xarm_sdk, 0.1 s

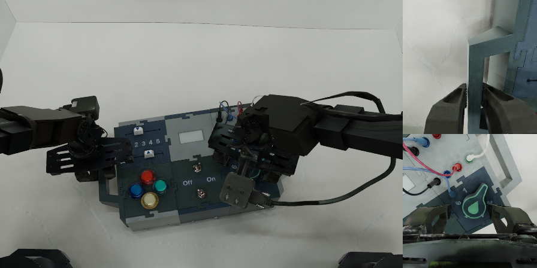R 235 -79 109, 1 2 -100, -38 -92 -2, 67. L 232 207 75, -1 -1 -100, 17 -99 1, 14. Camera -24 9 750, 46 0 -89, 0 -100 0
right.set_servo_cartesian([235.3, -78.5, 109.1, -178.9, -0.3, -22.3])
right.set_gripper_position(850)
left.set_servo_cartesian([231.5, 207.5, 74.6, 179.7, 0.6, 9.6])
left.set_gripper_position(182)

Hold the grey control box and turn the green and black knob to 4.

right.set_servo_cartesian([234.0, -85.2, 102.8, -179.9, 0.0, -22.9])
left.set_servo_cartesian([229.5, 208.5, 72.9, 179.7, 0.6, 9.5])
left.set_gripper_position(0)
